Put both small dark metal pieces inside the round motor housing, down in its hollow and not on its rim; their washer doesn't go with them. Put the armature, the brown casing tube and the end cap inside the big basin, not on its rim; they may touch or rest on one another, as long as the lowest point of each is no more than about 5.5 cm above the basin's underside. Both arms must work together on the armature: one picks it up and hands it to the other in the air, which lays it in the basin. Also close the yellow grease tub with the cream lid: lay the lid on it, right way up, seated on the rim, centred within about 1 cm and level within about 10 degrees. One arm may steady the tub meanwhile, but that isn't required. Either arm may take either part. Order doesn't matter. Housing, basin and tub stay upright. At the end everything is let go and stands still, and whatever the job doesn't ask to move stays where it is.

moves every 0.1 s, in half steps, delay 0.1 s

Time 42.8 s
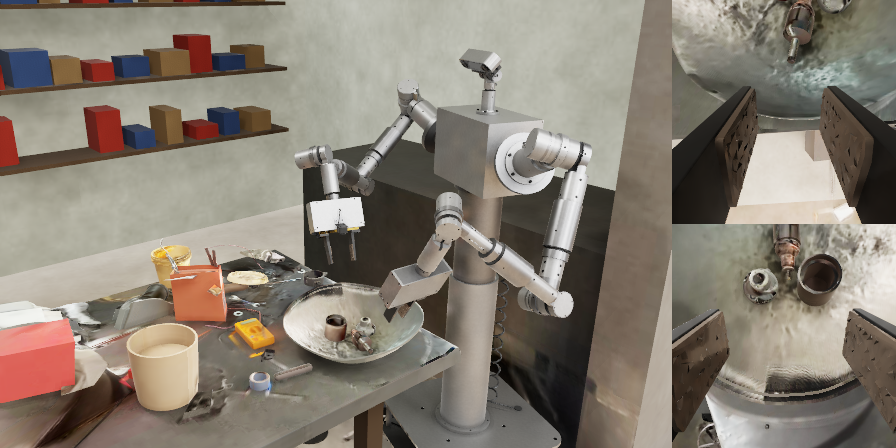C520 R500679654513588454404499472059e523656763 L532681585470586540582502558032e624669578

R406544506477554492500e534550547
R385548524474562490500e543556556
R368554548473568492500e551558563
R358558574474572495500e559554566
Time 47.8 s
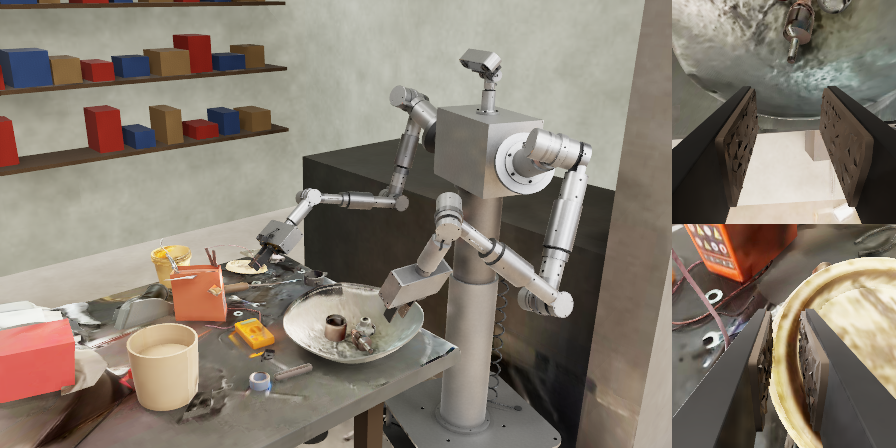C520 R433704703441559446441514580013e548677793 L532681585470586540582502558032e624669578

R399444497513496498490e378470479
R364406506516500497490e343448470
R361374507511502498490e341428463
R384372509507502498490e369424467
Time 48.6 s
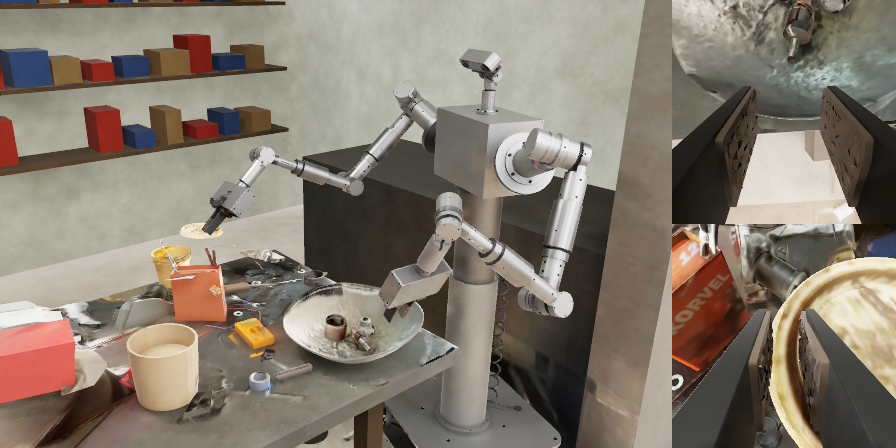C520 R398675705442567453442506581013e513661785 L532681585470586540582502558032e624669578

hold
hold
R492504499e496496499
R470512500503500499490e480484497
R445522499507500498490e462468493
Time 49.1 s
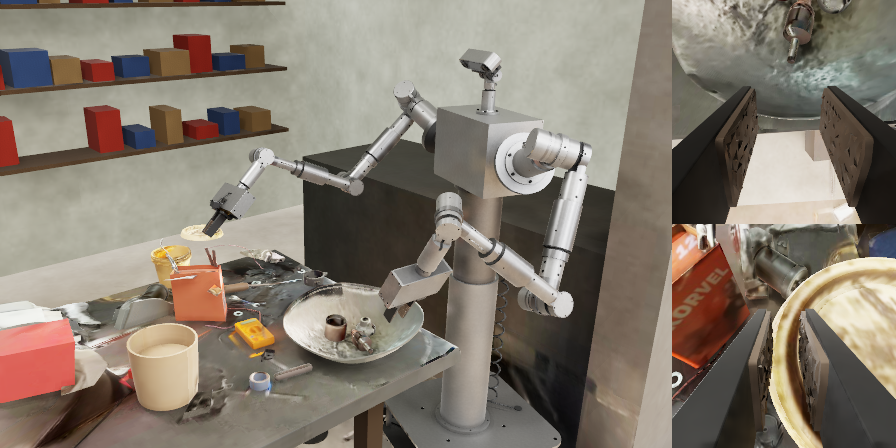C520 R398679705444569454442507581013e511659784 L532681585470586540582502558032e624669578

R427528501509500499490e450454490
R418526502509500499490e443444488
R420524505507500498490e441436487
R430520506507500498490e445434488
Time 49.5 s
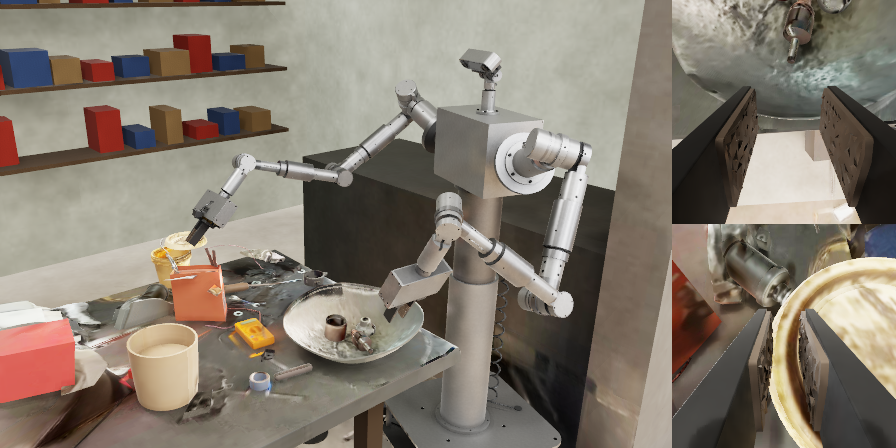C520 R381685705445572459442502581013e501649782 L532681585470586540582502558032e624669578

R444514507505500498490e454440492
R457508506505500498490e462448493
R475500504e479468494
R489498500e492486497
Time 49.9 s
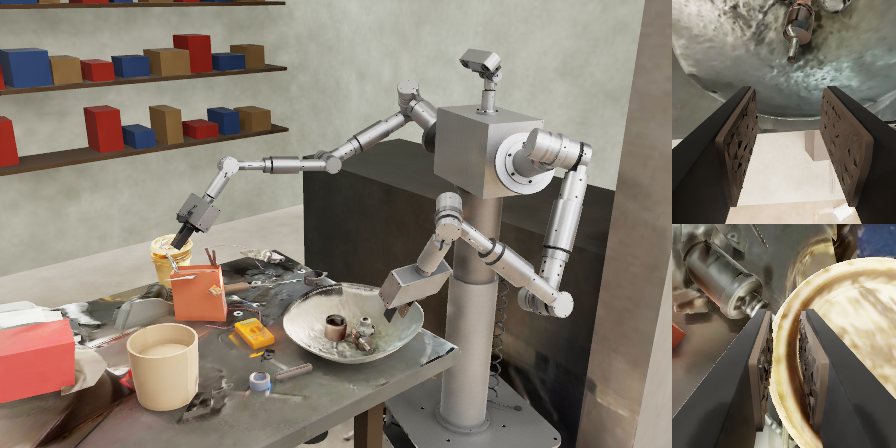C520 R372688707446575461442500581013e493640781 L532681585470586540582502558032e624669578

hold
hold
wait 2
R502510501
R504522501
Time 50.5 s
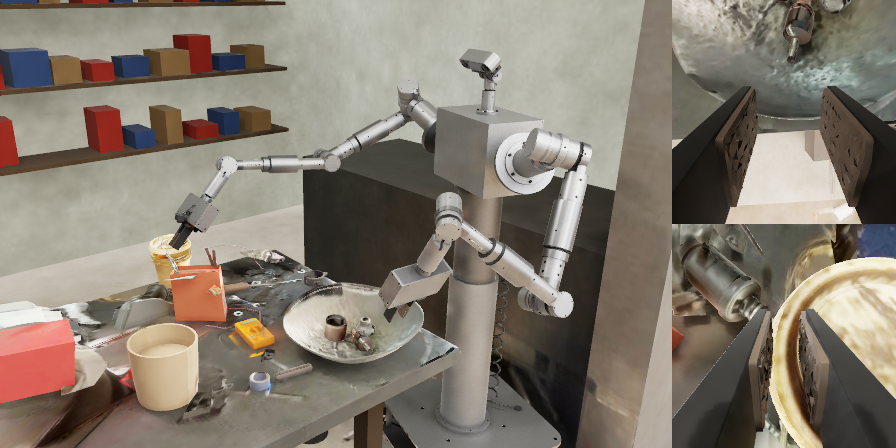C520 R372687706446574461442500581013e493639780 L532681585470586540582502558032e624669578

R502528501
R502528501
R502520501
R502514501
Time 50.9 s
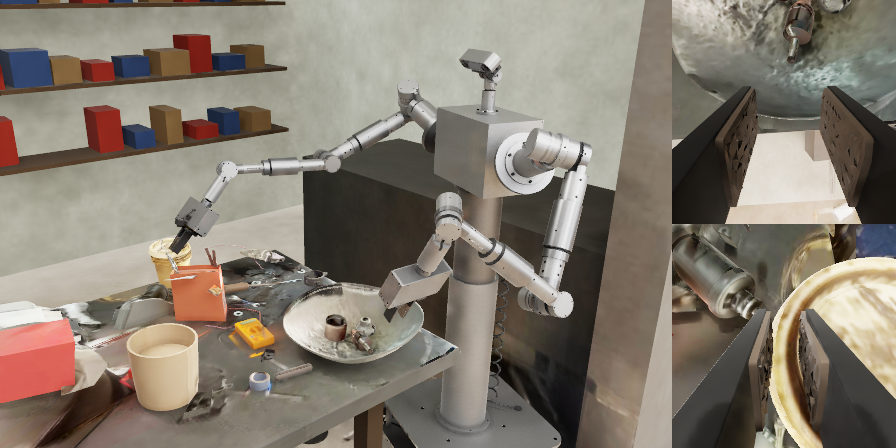C520 R371692708445574462442499582013e493639781 L532681585470586540582502558032e624669578

R501508498
R501504498
R500502500500500500522
R500502500500500500522
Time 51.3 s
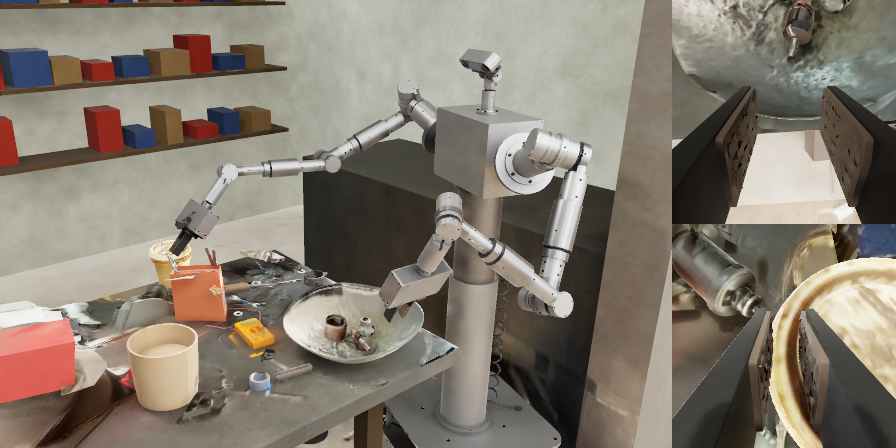C520 R371693707445574461442500582023e493639781 L532681585470586540582502558032e624669578

R500500500500500500511
hold
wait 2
R500488500
R499476502
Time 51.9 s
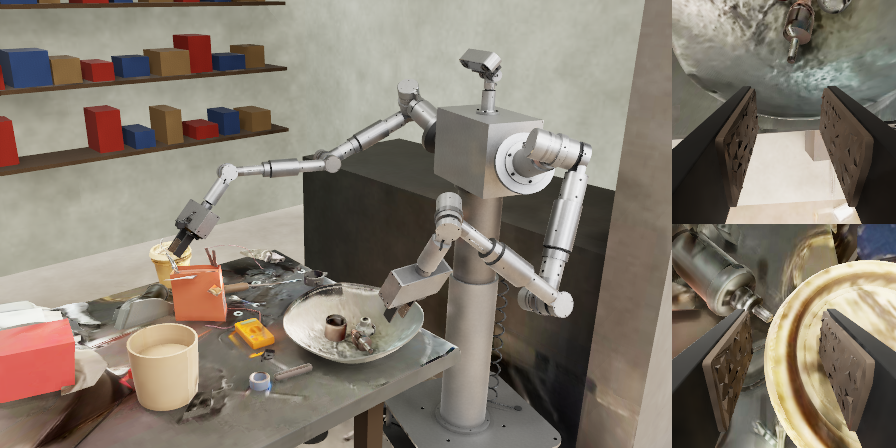C520 R371693707445574461442500582034e493639781 L532681585470586540582502558032e624669578

R497476501
R498478499500500500491
R499474502500500500491
R500476500
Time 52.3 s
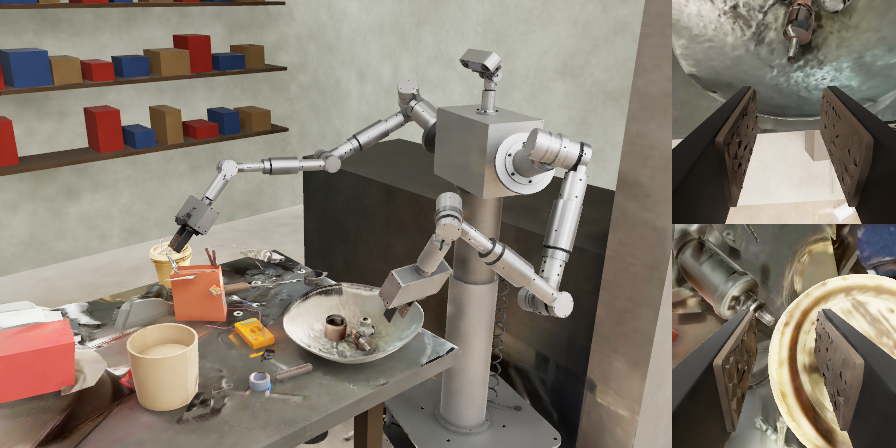C520 R372688707446574461442500581027e493639781 L532681585470586540582502558032e624669578

R500478500
R500474500
R498476499
R498474499
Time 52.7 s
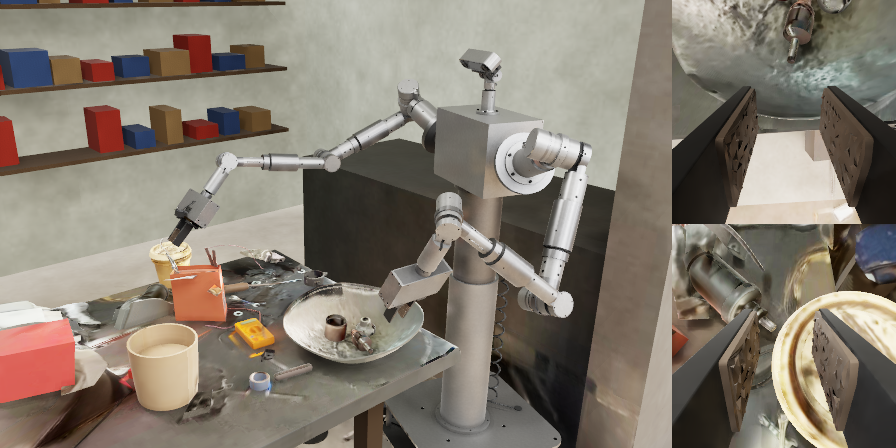C520 R372683707446574461442500581027e493638780 L532681585470586540582502558032e624669578

R500472500
R500476500
R500488500
hold
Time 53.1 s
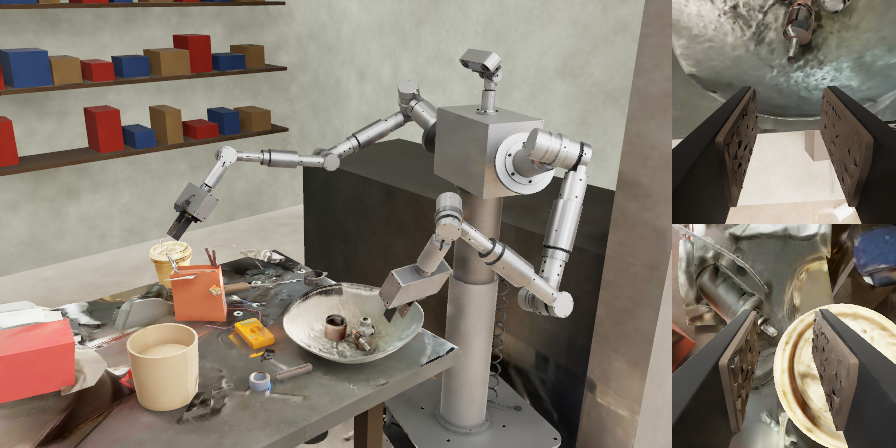C520 R372679707445574461442500581026e492637780 L532681585470586540582502558032e624669578

hold
hold
R505506504503500499500e501504503
R523518513508494496500e505516508
R548536526515486495500e515532518
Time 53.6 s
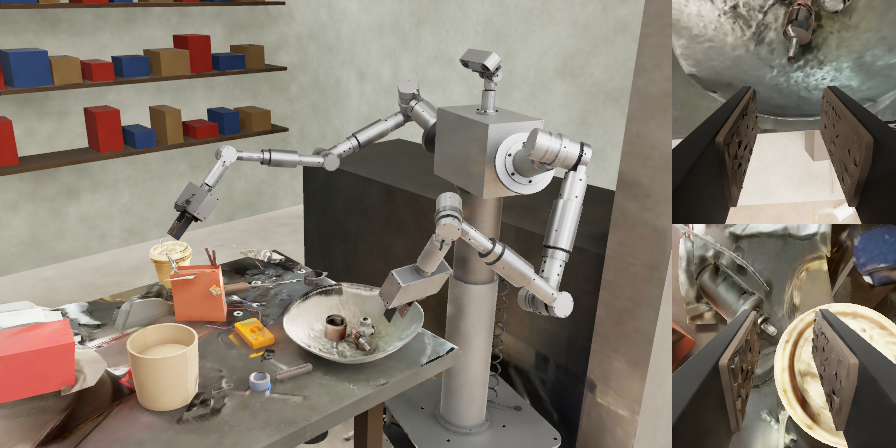C520 R373679708447575461440499580026e493639782 L532681585470586540582502558032e624669578

R572552535522480491500e522546527
R599566545530476488500e527554536
R626574546533470484500e536562541
R650580549534462483500e543566546
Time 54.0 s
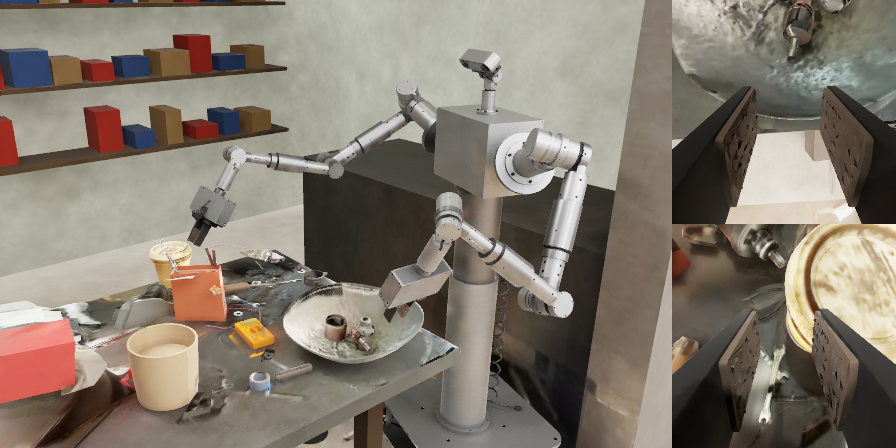C520 R393692717459587471427488567026e498649788 L532681585470586540582502558032e624669578

R673578550535458481500e550566550
R683570552534458478500e552562551
R693568555534456476500e554556550
R688556556530456477500e553550547
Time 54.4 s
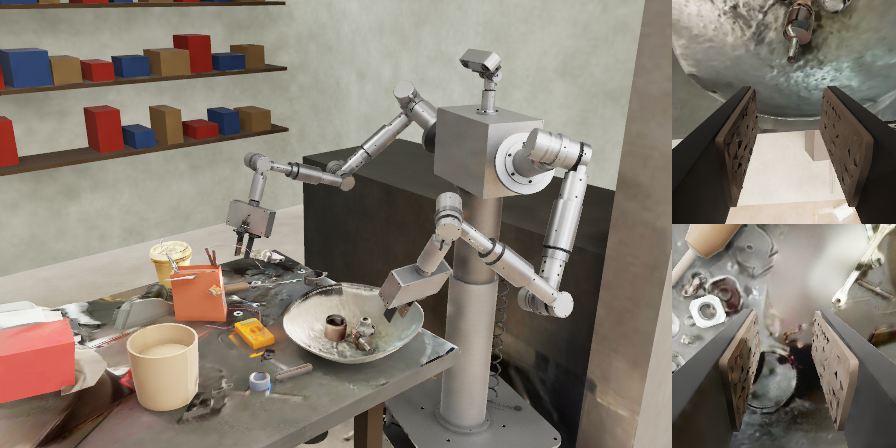C520 R432707728482597485408488537026e508661798 L532681585470586540582502558032e624669578

R674542553527460478500e551542542
R648530550522466480500e543532535
R612520539516474487500e535524528
R566512524510486491500e522514516
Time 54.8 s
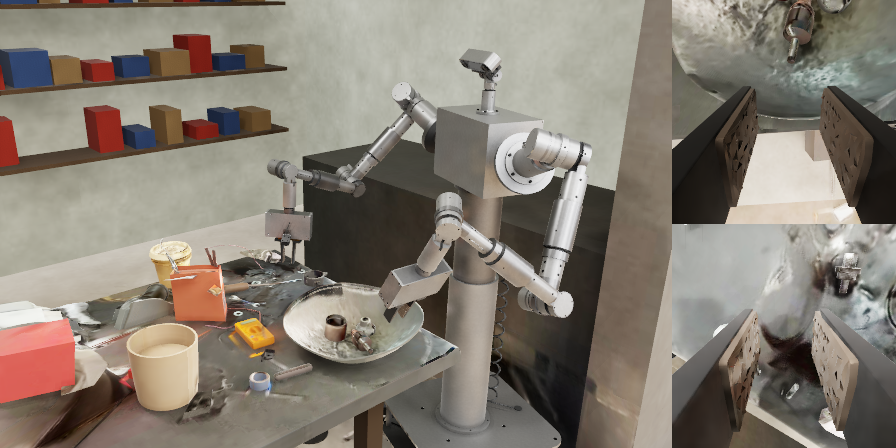C520 R463714738498600498401498511026e516668805 L532681585470586540582502558032e624669578

R526504510504494495500e506504507
R506500502
hold
hold
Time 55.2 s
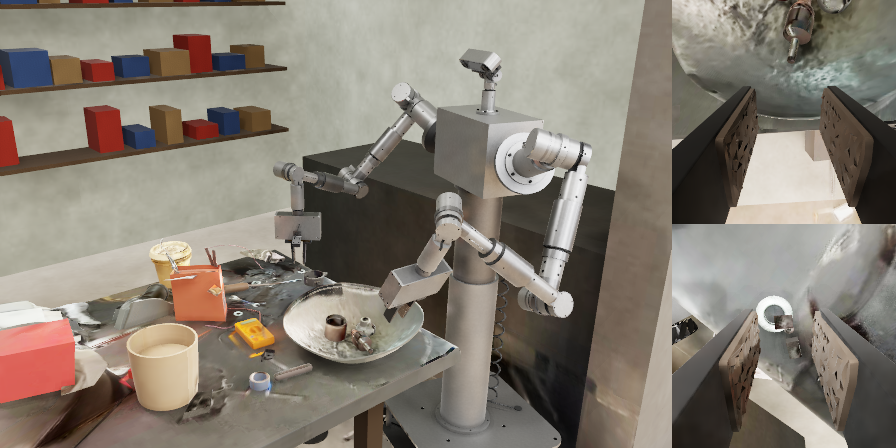C520 R467715740500600501400500508026e518670807 L532681585470586540582502558032e624669578

hold
R501510498
R501518498
R503520499
R503520499
R503522499
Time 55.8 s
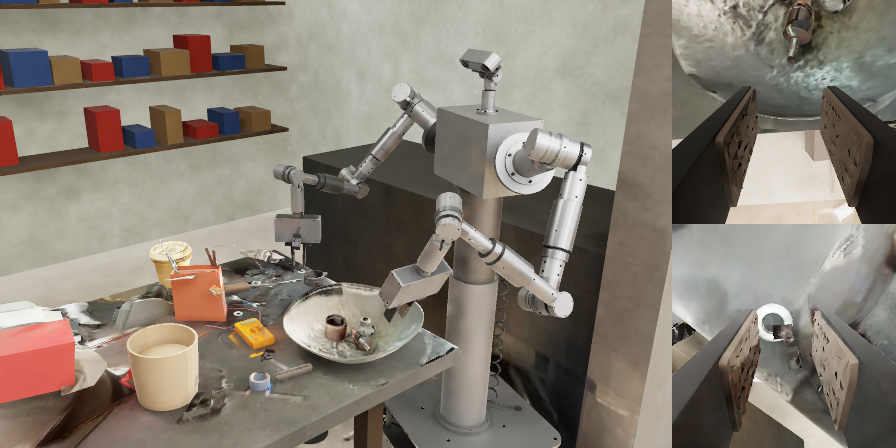C520 R467718739500600500400500508026e519670807 L532681585470586540582502558032e624669578

R500520500
R500516500
R500512500
R500508500
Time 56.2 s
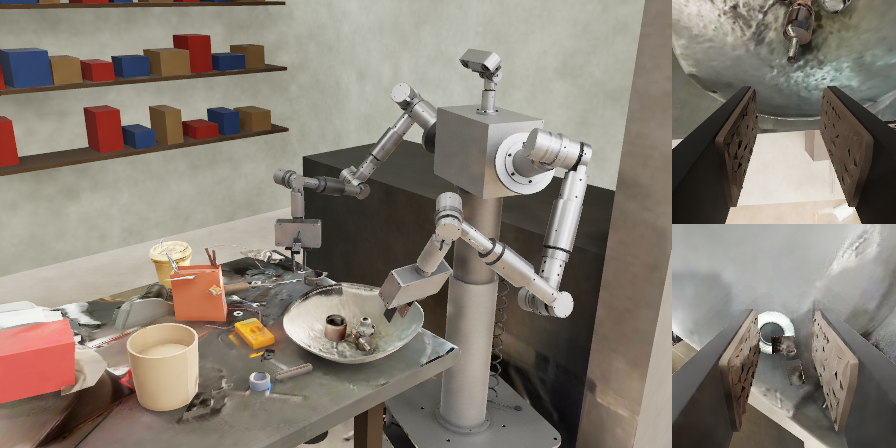C520 R467721739500600500400500508026e520671807 L532681585470586540582502558032e624669578

R500506500
R500502500499500502484
R502500501500500500484
R500500500500500500493
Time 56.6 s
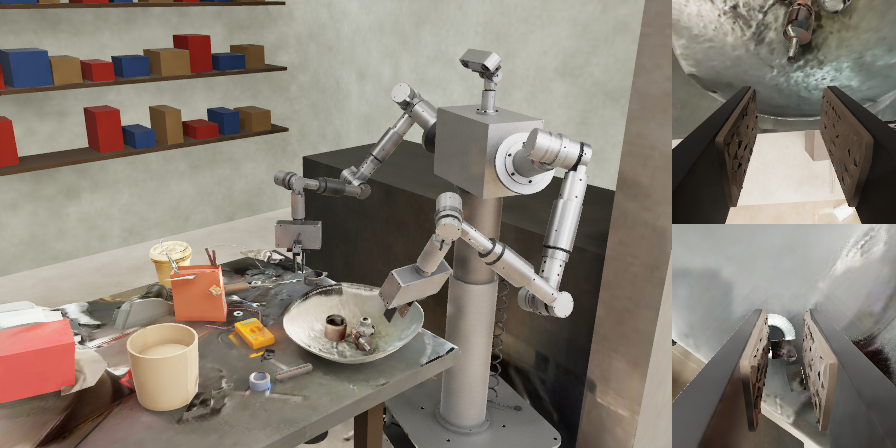C520 R467722739500600500400500508013e521671807 L532681585470586540582502558032e624669578

hold
hold
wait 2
R500488500
R500476500
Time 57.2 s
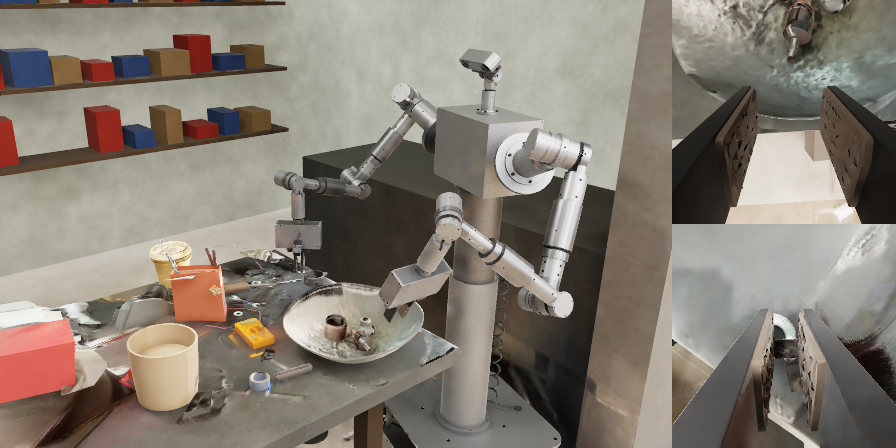C520 R467722739499600500400499508011e520671807 L532681585470586540582502558032e624669578

R500474500
R500474500
R500472500
R498472499
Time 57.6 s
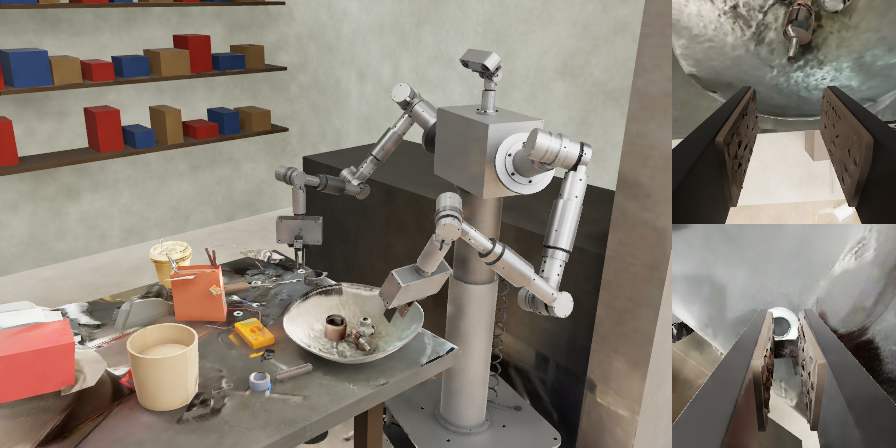C520 R468716738500600500400500507011e519670807 L532681585470586540582502558032e624669578

R498474499
R498472499
R498472499
R498484499
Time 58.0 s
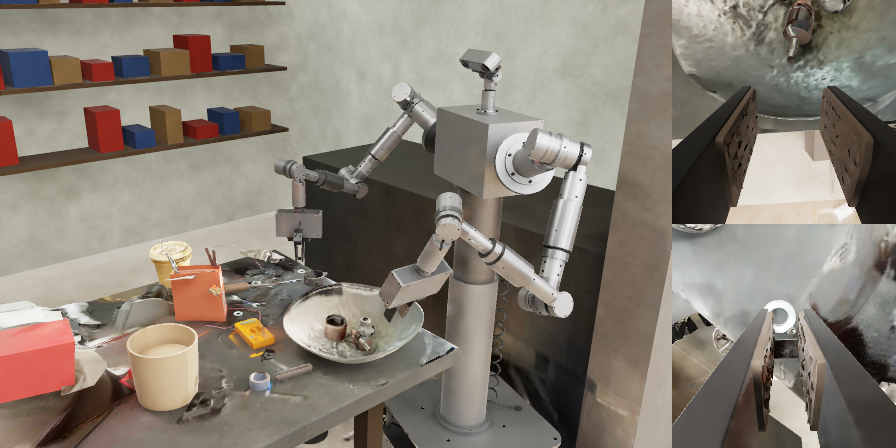C520 R468711738500600500400500507011e518669806 L532681585470586540582502558032e624669578

hold
hold
hold
R525504449498480499500e500498470
R577508358498442499500e499488416
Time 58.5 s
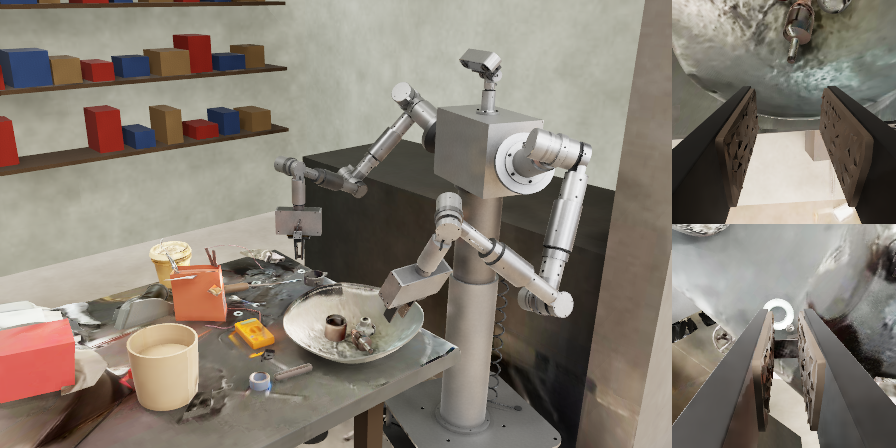C520 R468710736500600500400500503011e517668802 L532681585470586540582502558032e624669578

R592504342500434500500e499484404
R549498418500466500500e500490447
R509498480500494500500
hold
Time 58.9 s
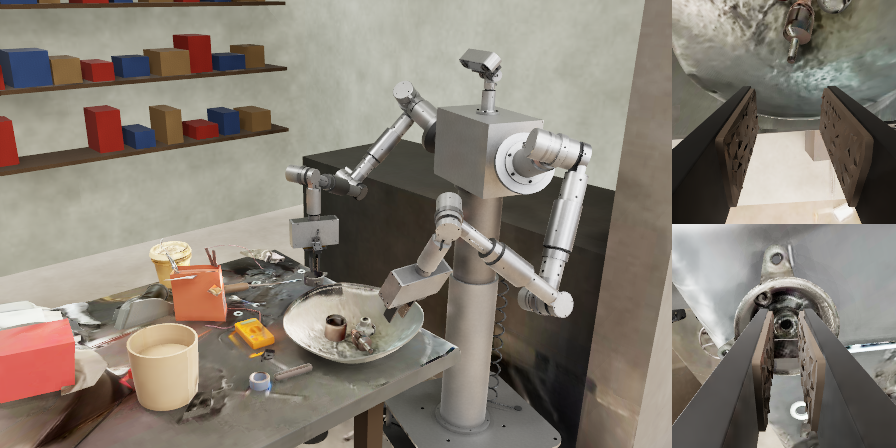C520 R481711714500600499404500473011e517667791 L532681585470586540582502558032e624669578

hold
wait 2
R499510502
R501520504
R502524505
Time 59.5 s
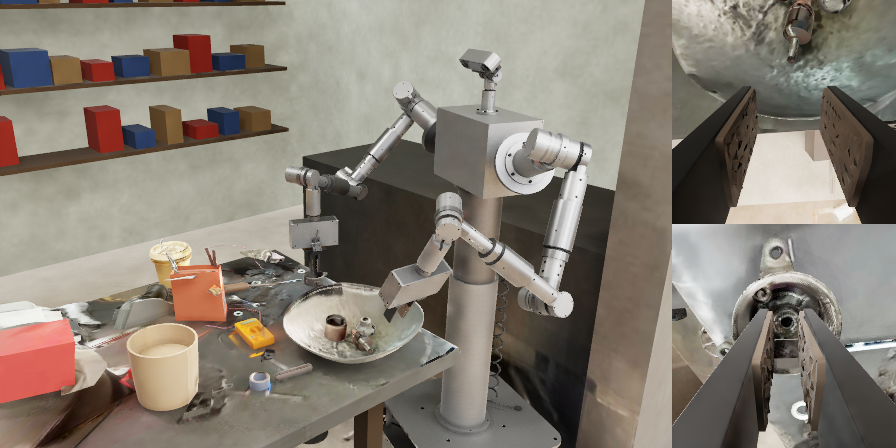C520 R481712715500600499404500474011e517667792 L532681585470586540582502558032e624669578

R501524503
R499522502
R500524500
R500518500
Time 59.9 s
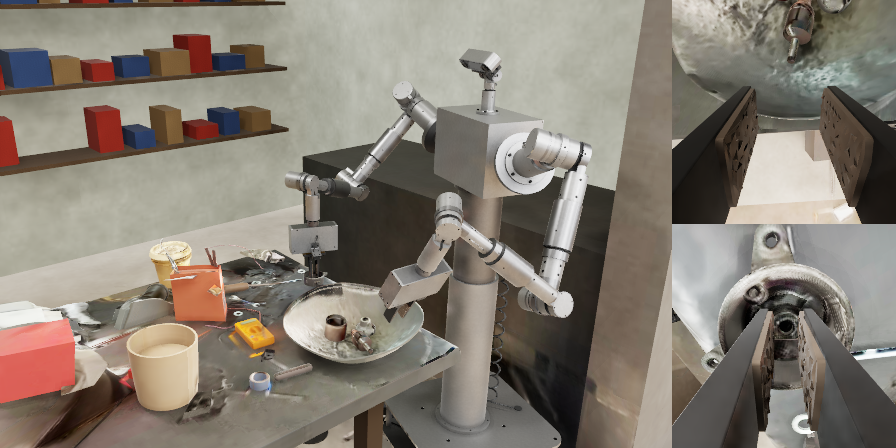C520 R480717716500600499403500474011e519668793 L532681585470586540582502558032e624669578

R502512501
R502508501
R500506500
R500502500500498500508
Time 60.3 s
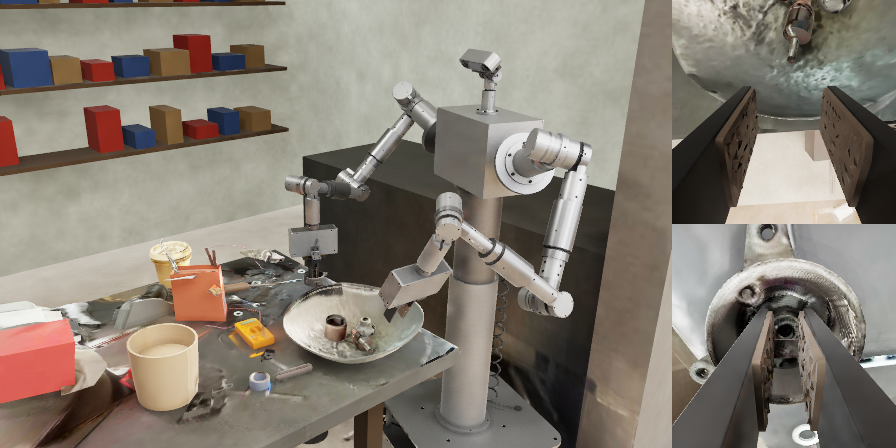C520 R480719716500600500403500474011e519669794 L532681585470586540582502558032e624669578

R500500500500498500508
hold
hold
hold
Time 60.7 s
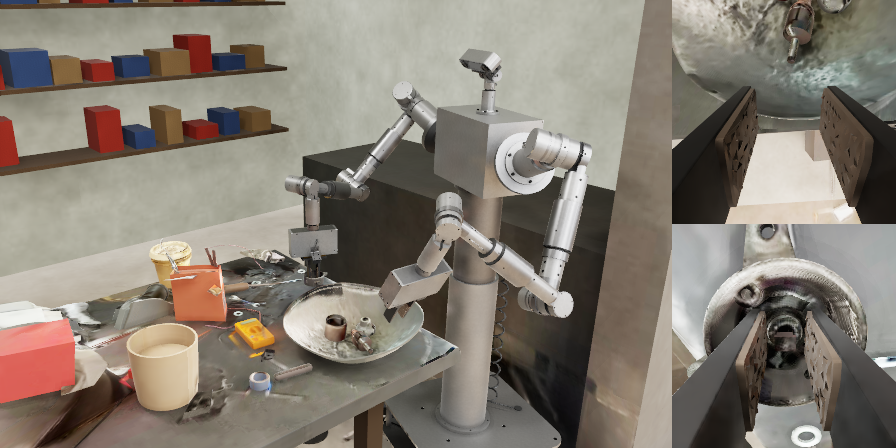C520 R480719716500600500404500474019e519669794 L532681585470586540582502558032e624669578

hold
R500488500
R500476500
R498480499
R498480499500500500506
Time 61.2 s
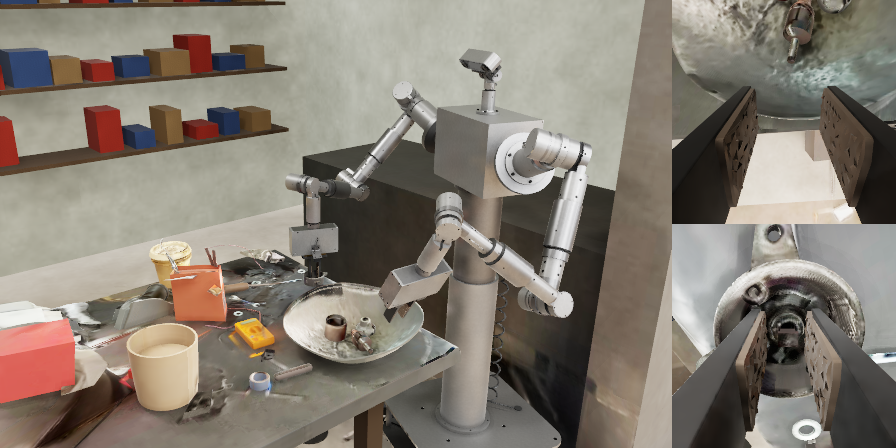C520 R480717716500600500404500473019e519668793 L532681585470586540582502558032e624669578

R500474500500500500506
R498480499
R498480499
R500474500
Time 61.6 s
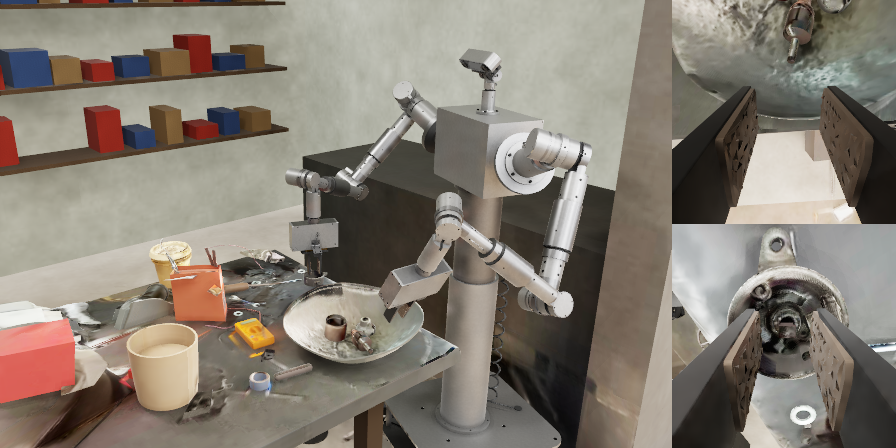C520 R481712716500600500404500472024e518667792 L532681585470586540582502558032e624669578

R501480498
R500492500
hold
hold
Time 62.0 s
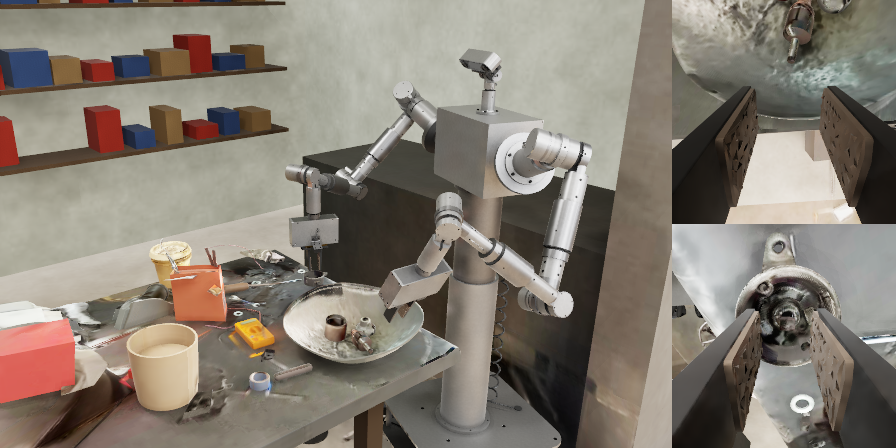C520 R481710716500600500404500472024e516667794 L532681585470586540582502558032e624669578

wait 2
R491502512500498500500e497500509
R470510547500488500500e490502539
R449514586500476500500e483504575
R440518617500470500500e483502600
R444516624500470500500e487498606
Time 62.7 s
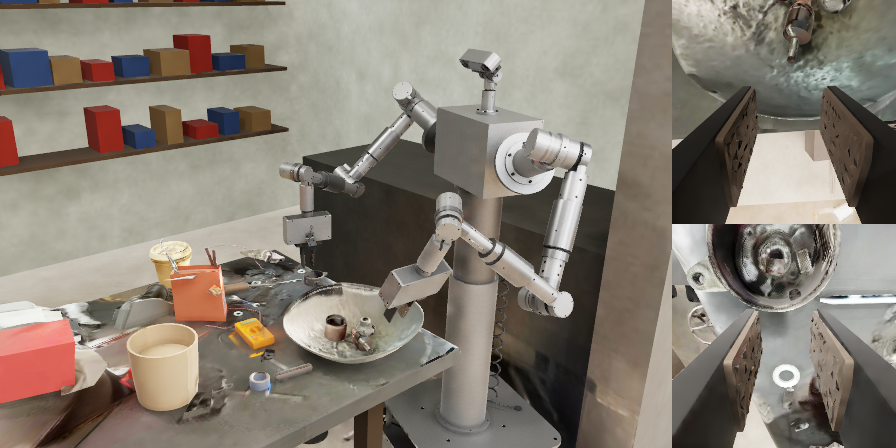C520 R472712731500600500410500457024e514667804 L532681585470586540582502558032e624669578

R456512609502474501500e492494593
R471506573502482501500e495494560
R489502530500494500500e499498525
R498500506
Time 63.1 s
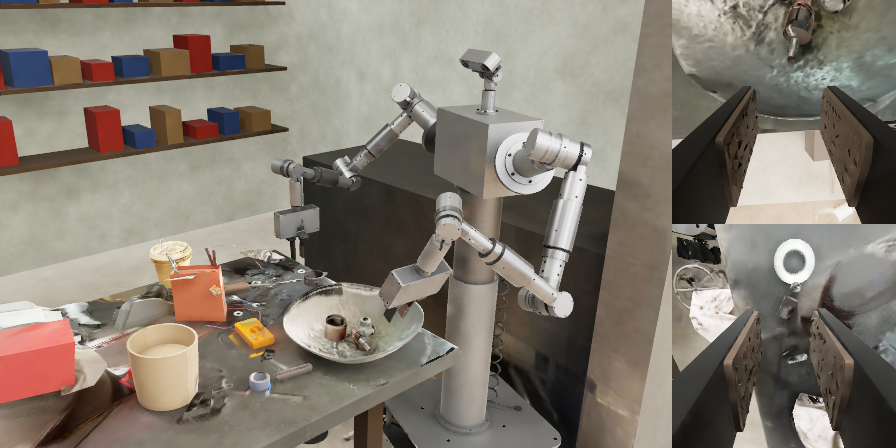C520 R465714748500600501416501446024e512666818 L532681585470586540582502558032e624669578

hold
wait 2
R500512500500500500505
R500524500500500500505
R500516500
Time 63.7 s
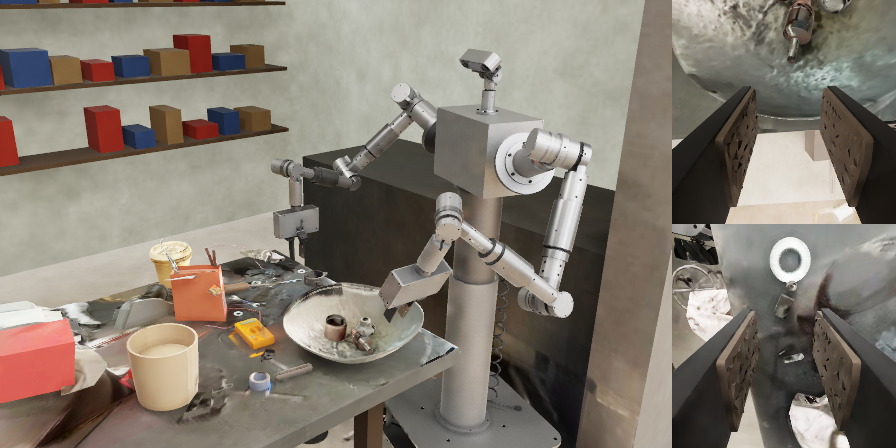C520 R465715747500600499416500446029e513666819 L532681585470586540582502558032e624669578

R500518500
R500526500
R500516500
R500514500
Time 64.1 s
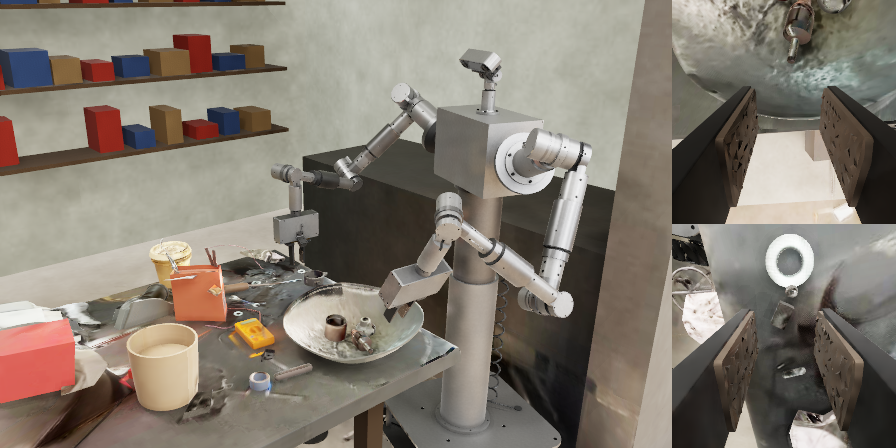C520 R465719747500600500416500446029e514667819 L532681585470586540582502558032e624669578

R500522500
R500516500
R502510501
R500510500
